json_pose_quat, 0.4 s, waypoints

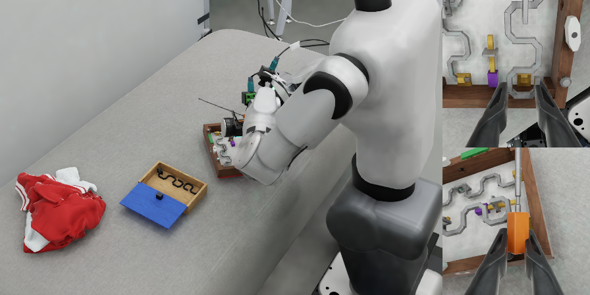R 268 -84 48, 63 61 -49, 59 -78 -20, 12. L 215 9 43, 22 -13 -97, -71 -70 -7, 19. Camera -232 934 895, 38 -67 -64, -87 -50 1
{"right": {"position": [0.268, -0.084, 0.048], "rotation": [0.243, -0.832, -0.227, -0.445], "gripper": 0.012}, "left": {"position": [0.215, 0.009, 0.043], "rotation": [0.016, 0.914, -0.386, 0.128], "gripper": 0.019}}

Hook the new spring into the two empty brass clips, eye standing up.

{"right": {"position": [0.269, -0.084, 0.049], "rotation": [0.243, -0.832, -0.226, -0.445], "gripper": 0.000}, "left": {"position": [0.216, 0.008, 0.040], "rotation": [0.015, 0.912, -0.387, 0.131], "gripper": 0.000}}
